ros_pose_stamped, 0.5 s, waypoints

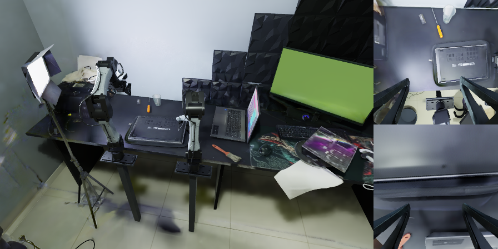R 306 -170 41, 3 0 -100, 100 2 3, 98. L 272 271 297, 43 -3 -90, 0 -100 3, 98. Camera -744 -327 959, 76 14 -64, 18 -98 0
right_pose: {position: {x: 0.3062, y: -0.1698, z: 0.0405}, orientation: {x: 0.699, y: 0.715, z: 0.012, w: 0.010}}
right_gripper: {position: 0.0976}
left_pose: {position: {x: 0.2725, y: 0.2706, z: 0.2975}, orientation: {x: 0.975, y: 0.003, z: 0.220, w: 0.014}}
left_gripper: {position: 0.0982}

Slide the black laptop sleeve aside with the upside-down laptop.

right_pose: {position: {x: 0.3023, y: -0.1706, z: 0.0415}, orientation: {x: 0.697, y: 0.717, z: 0.007, w: 0.007}}
right_gripper: {position: 0.0982}
left_pose: {position: {x: 0.2724, y: 0.2706, z: 0.2976}, orientation: {x: 0.975, y: 0.003, z: 0.220, w: 0.014}}
